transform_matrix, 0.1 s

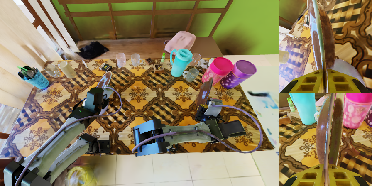R 163 -415 211, 88 -22 -42, -23 -97 3, 4. L 281 143 164, 81 6 -59, -36 -74 -57, 4. Camera -63 -72 782, 48 -1 -87, -3 -100 0
right matrix: 0.416 -0.226 0.881 0.163 -0.067 -0.974 -0.218 -0.415 0.907 0.031 -0.420 0.211; gripper: 0.004
left matrix: 0.468 -0.360 0.807 0.281 -0.670 -0.740 0.058 0.143 0.576 -0.568 -0.588 0.164; gripper: 0.004

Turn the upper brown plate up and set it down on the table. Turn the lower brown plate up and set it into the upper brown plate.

right matrix: 0.478 -0.184 0.859 0.168 0.079 -0.965 -0.251 -0.416 0.875 0.188 -0.447 0.206; gripper: 0.000
left matrix: 0.426 -0.239 0.873 0.305 -0.747 -0.637 0.190 0.139 0.511 -0.733 -0.449 0.181; gripper: 0.000
